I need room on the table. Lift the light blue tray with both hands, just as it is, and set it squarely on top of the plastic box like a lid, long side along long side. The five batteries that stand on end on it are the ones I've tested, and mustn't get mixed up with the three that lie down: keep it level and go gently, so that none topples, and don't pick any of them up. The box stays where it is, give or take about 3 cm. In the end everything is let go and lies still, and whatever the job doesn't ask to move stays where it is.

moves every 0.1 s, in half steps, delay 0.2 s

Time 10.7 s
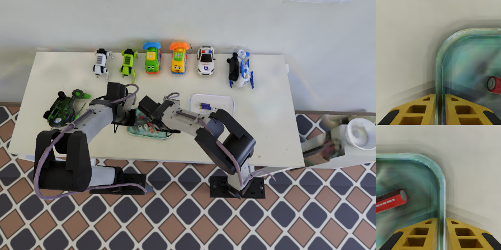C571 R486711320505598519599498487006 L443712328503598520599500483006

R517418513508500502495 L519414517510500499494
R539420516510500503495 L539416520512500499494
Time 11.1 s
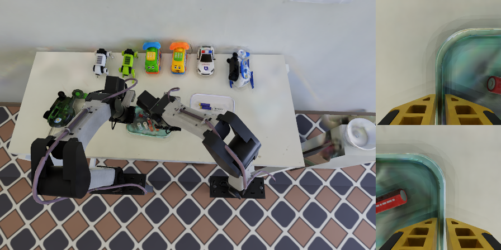C571 R489701321505598518599497487006 L446701328503598518598500482006

R579454515508496500495 L577452513510494499494
R568472508508494500495 L562470508506494500494
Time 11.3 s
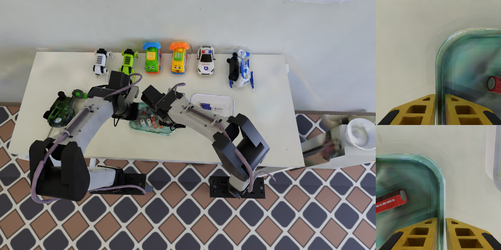C571 R495696322506598518599497486006 L452696330503598520598500482006

R570486502504494500495 L564486502502492498494
R576496500502494500495 L572498502500492500494
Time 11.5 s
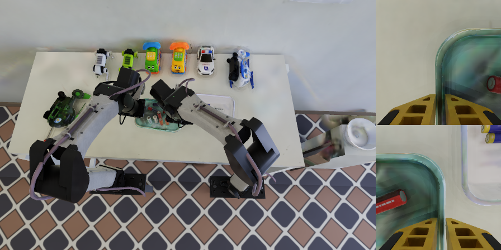C571 R501693324505598520599498486006 L458693331503597523598501482006

R578498503504494498495 L572500502500492500494
R580496505504494500495 L574498504500492500494
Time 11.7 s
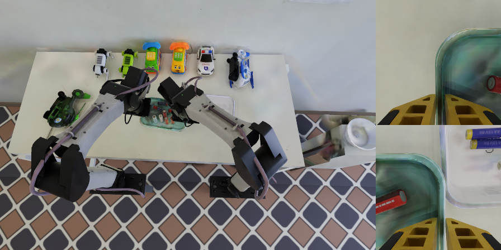C571 R507692324505598519599498487006 L464692331503597523598501482006

R580496507506492500495 L574498504500492500494
R580498507504492500495 L576498504500492500494
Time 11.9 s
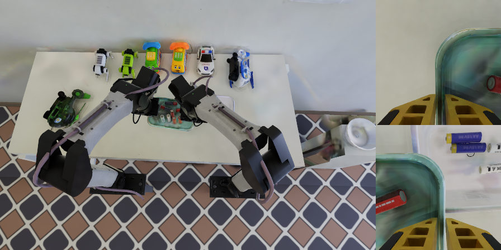C571 R514692325505598519599497487006 L471692332503597523598501483006

R580498505504492500495 L576500504500492500494
R580498505504492500495 L576500504500492500494
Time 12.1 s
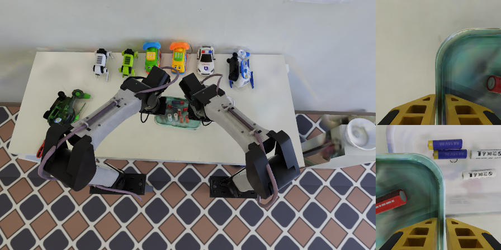C571 R521692326505598520599497487006 L478692333503597523599501483006

R574498502504492500495 L572500504502492500494
R572498504504492500495 L568500504502492502494
